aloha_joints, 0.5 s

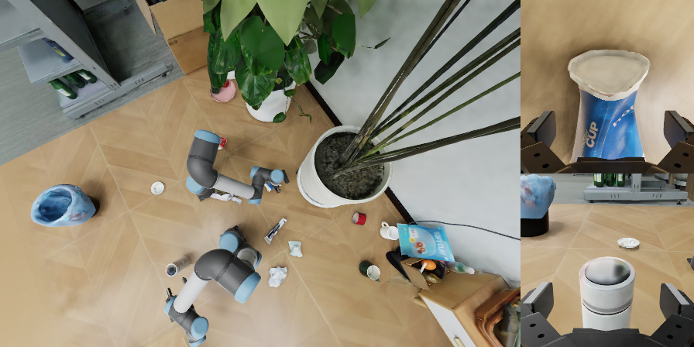R joints -339 -88 121 -72 -156 143, -343 -240 247, -4 97 -25, 100 5 0, 85. L joints -225 -73 122 -138 -90 -34, 438 -38 39, 0 0 -100, -18 -98 0, 85. Camera 222 -190 1437, 12 19 -97, 85 -53 0
[-3.923, -1.278, 2.122, -2.416, -1.574, -0.595, 1.00, -5.912, -1.536, 2.103, -1.258, -2.731, 2.490, 1.00]

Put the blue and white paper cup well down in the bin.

[-3.923, -1.278, 2.122, -2.416, -1.574, -0.595, 0.20, -5.912, -1.536, 2.103, -1.258, -2.731, 2.490, 1.00]
